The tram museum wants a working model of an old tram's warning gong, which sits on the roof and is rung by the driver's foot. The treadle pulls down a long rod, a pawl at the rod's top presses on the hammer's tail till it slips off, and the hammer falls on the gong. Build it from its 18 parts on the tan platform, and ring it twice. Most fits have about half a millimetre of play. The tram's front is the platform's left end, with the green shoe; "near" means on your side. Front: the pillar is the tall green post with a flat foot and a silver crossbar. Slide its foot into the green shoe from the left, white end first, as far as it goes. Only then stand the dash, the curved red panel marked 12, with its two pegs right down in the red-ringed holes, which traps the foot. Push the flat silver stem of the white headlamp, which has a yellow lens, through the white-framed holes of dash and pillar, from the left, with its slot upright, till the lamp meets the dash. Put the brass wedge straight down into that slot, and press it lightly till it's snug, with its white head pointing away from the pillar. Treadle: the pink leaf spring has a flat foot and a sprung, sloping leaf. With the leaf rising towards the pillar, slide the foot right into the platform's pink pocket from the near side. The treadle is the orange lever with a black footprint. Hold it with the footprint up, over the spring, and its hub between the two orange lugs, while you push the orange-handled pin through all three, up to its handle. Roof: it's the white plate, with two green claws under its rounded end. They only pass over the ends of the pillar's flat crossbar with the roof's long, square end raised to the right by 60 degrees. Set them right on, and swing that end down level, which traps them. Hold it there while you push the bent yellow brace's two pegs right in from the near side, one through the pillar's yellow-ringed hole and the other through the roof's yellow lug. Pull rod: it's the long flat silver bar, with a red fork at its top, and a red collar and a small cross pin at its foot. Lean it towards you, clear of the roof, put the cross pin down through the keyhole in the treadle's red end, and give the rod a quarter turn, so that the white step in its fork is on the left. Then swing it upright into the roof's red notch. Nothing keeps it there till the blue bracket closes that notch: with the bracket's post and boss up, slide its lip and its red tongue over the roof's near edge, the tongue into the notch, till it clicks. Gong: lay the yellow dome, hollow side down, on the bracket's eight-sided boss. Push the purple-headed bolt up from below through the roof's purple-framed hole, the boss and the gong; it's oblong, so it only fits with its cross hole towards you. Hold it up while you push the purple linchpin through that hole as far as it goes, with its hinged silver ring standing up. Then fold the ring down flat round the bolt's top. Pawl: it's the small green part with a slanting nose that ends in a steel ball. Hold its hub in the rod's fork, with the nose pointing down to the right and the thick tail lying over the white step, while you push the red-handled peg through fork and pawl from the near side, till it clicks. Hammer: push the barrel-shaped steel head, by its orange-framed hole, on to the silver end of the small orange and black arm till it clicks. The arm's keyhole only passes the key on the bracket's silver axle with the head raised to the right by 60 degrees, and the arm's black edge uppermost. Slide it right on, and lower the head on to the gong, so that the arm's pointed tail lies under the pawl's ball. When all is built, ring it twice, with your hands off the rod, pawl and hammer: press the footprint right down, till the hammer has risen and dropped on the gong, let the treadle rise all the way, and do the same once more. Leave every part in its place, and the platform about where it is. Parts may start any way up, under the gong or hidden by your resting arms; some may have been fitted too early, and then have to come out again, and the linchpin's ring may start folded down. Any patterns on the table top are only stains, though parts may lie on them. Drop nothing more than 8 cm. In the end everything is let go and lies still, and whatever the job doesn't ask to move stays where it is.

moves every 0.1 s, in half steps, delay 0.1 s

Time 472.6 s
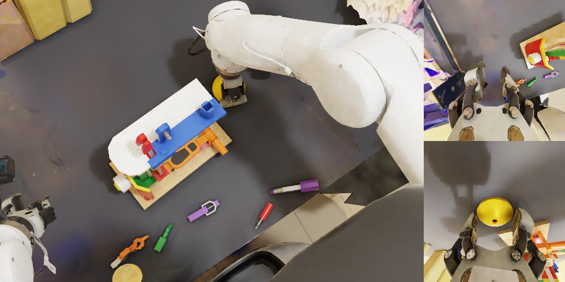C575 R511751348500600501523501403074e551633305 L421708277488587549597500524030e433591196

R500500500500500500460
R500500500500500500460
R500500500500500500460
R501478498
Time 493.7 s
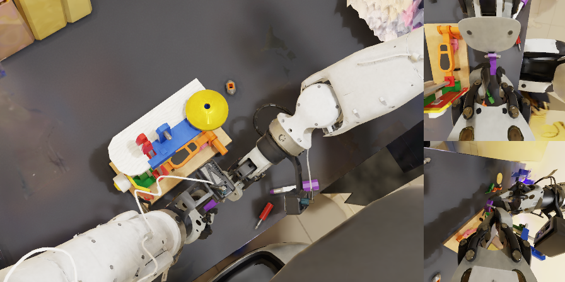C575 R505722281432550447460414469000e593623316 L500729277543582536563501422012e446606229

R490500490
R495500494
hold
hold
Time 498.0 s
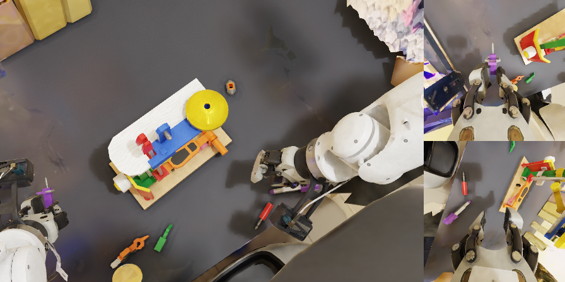C575 R526720290448585500421452539041e609608309 L424709276489587548598500522012e430593193

R512506497498514489500 L481494506
R522510501496526482500
R521512498494530481500
R523512500496530482500
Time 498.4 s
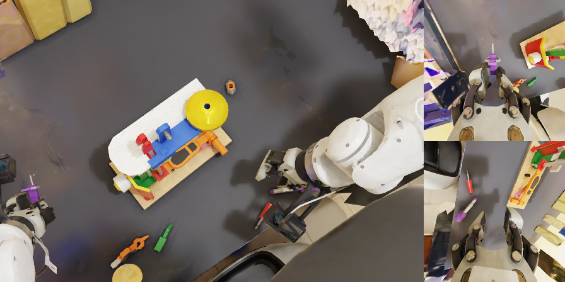C575 R530722291458591506424462553041e607608310 L422708277488587548597500524012e430594193

R526514499497530480500
R526514499496530479500
R524516501494528481500
R525516504496530482500
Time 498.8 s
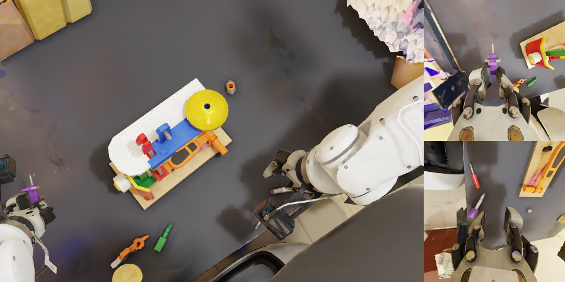C575 R535725291474596510434474570041e602609311 L422708277488587548597500524012e430594193

R528518503497530480500
R530518500496530479500
R530520500496530479500
R530522500497530480500
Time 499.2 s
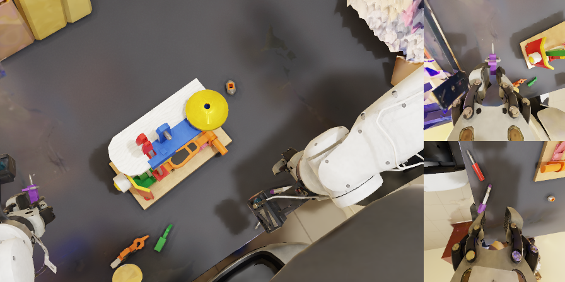C575 R542729291491599512449485585041e597612313 L422708277488587548597500524012e430594193

R533524500497530480500
R535526496494532481500
R532526497496530482500
R530522497496524485500
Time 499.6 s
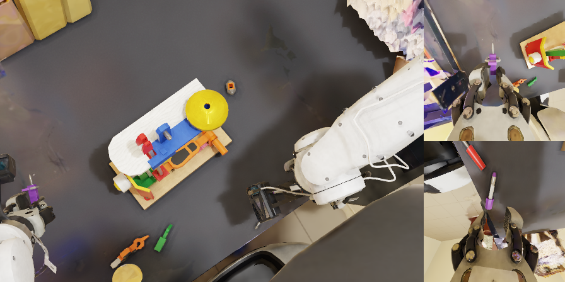C575 R549733291507599509468493595041e594615314 L422708277488587548597500524012e430594193

R522518497497518488500
R511510498498510493500
R508508499499508494500
R511510498499510494500
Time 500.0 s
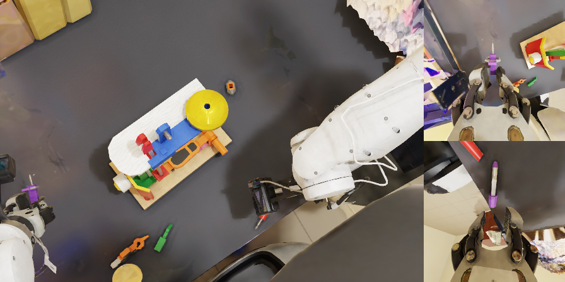C575 R553736290514599507477497597041e592618315 L422708277488587548597500524012e430594193

R514510498498510493500
R514510498498508493500
R511510498499508494500
R511508498500510493500
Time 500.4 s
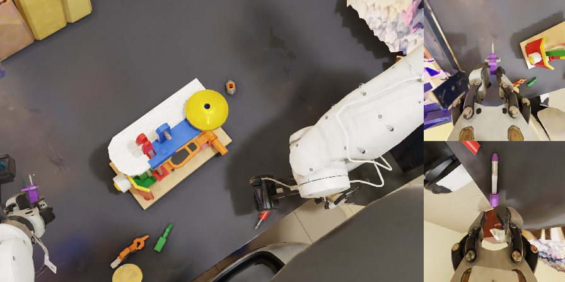C575 R555738290518598505483498599041e591620315 L422708277488587548597500524012e430594193

R508506499499508494500
R503504500
hold
hold
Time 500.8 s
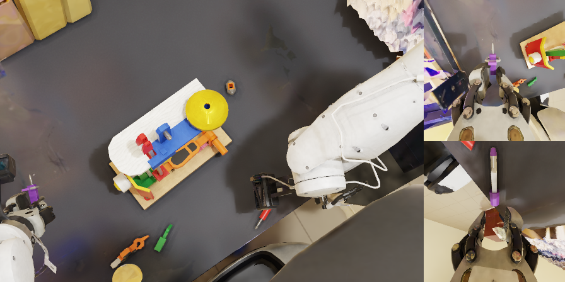C575 R556738290521598504487499599041e591621316 L422708277488587548597500524012e430594193

hold
R503506500500500500494
R503512500500500500494
R504514501
R502510501
R502510501
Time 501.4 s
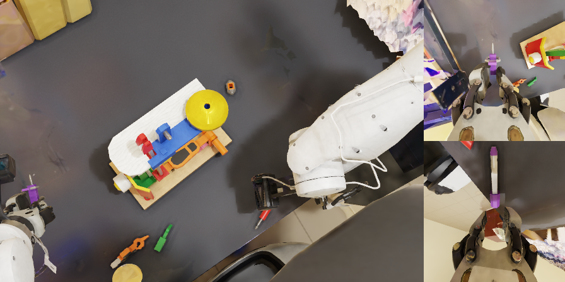C575 R557740290521598503487499599036e590622316 L422708277488587548597500524012e430594193

R502512501500500497500
R504514501
R503510500
R503510500
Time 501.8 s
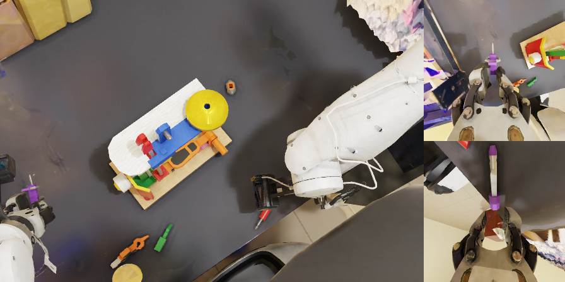C575 R557743290522597503487500599036e589624316 L422708277488587548597500524012e430594193

R504512501
R504514501
R502510501
R502510501
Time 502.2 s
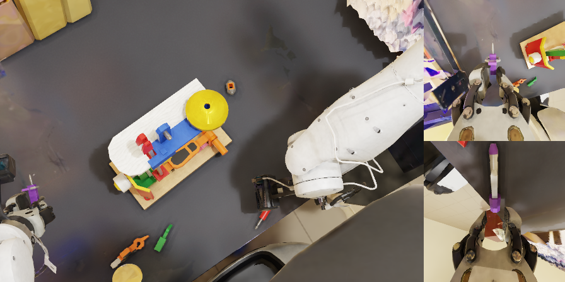C575 R558745290522597503487500599036e589625316 L422708277488587548597500524012e430594193

R502512501
R504514501
R504510501
R504510501
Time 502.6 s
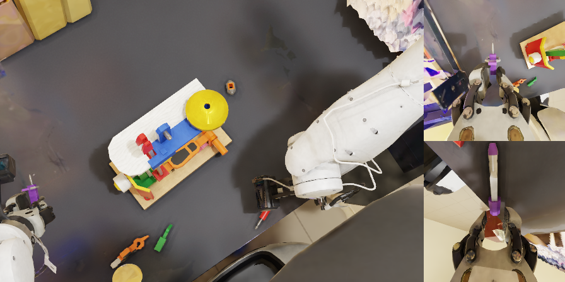C575 R558747290522597503487500599036e588627316 L422708277488587548597500524012e430594193

R502512501
R502514501
R502510501
R502504501
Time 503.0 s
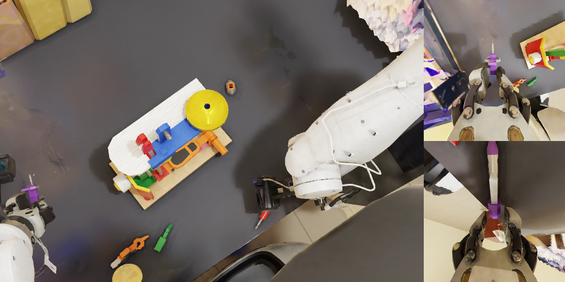C575 R559749290522597503487500599036e588628317 L422708277488587548597500524012e430594193

hold
hold
hold
R500500500500500500465
R500500500500500500465
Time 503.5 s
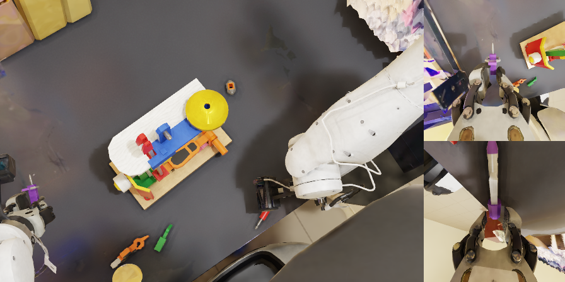C575 R559749290522597503487500599023e588628317 L422708277488587548597500524012e430594193

R500500500500500500478
R500500500500500500479
R500500500500500500479
R500478500
R500456500
R497444500
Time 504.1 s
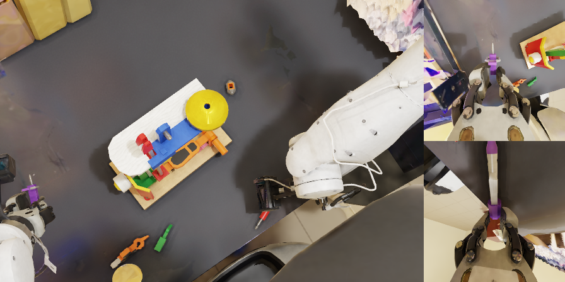C575 R559745290523597503487500599022e589625316 L422708277488587548597500524012e430594193

R496442502
R497464500
R497486500
hold
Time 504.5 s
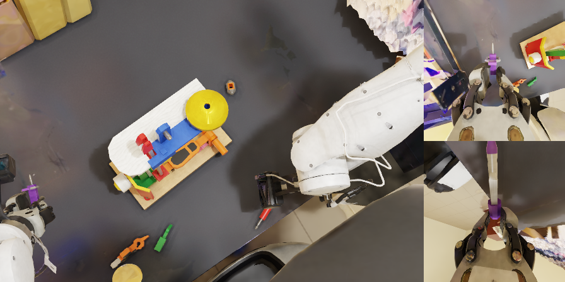C575 R559738290522597503487500599022e593620315 L422708277488587548597500524012e430594193

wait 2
R484494508492496514490
R468490519487492528490
R464488528488494533490
R464488528488494533490
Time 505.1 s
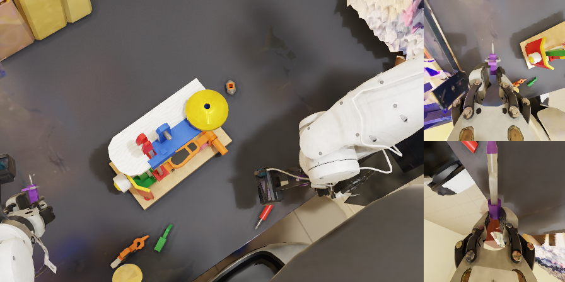C575 R553737292507600496481505598022e602619314 L422708277488587548597500524012e430594193

R466488529488496533490
R466488529488496533490
R466490529486494532490
R466490529486494532490
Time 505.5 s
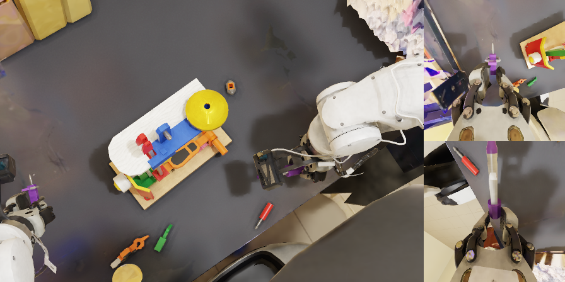C575 R546734297483597485474510596022e615621311 L422708277488587548597500524012e430594193

R464488531488496533490
R466488529488494533490
R466490529486494532490
R467492528486494532490
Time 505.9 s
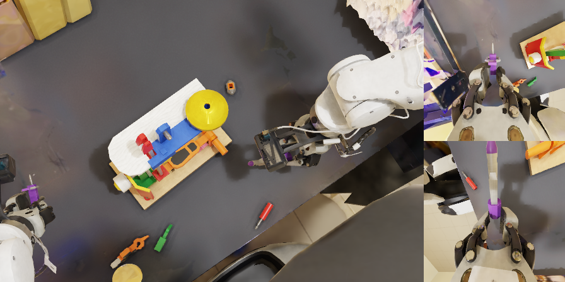C575 R538731302461588474466513593022e621624309 L422708277488587548597500524012e430594193

R467492528486494532490
R468492526486494532490
R467494528487494530490
R468494526487494530490
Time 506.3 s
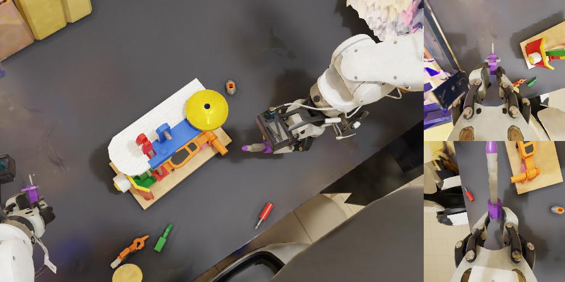C575 R530728307443573463457512590022e621629310 L422708277488587548597500524012e430594193

R463500520486494532490
R459508512484492531490
R450522500486492529490
R442528494486492529490
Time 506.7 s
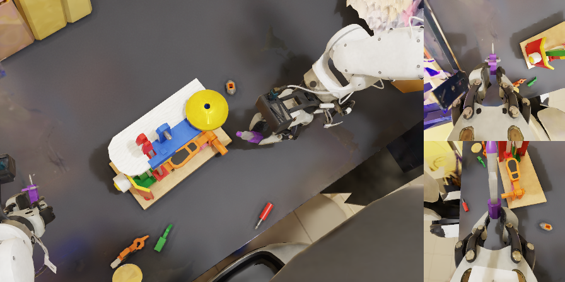C575 R520728310430553453450510586022e613637313 L422708277488587548597500524012e430594193

R439524495484490531490
R439518502484490531490
R445512506487492528490
R454508508490494523490
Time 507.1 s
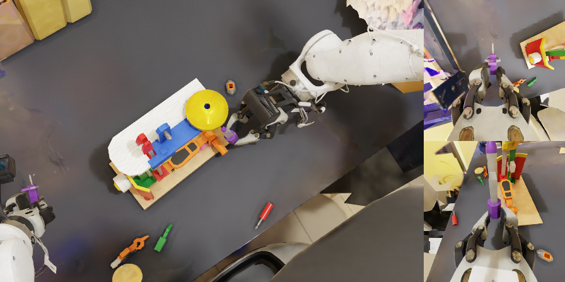C575 R508729310423530443442506582022e599648315 L422708277488587548597500524012e430594193

R461504508491496518490
R478504503496498509490
R483506502497498508490
R482502504494496511490e459524492
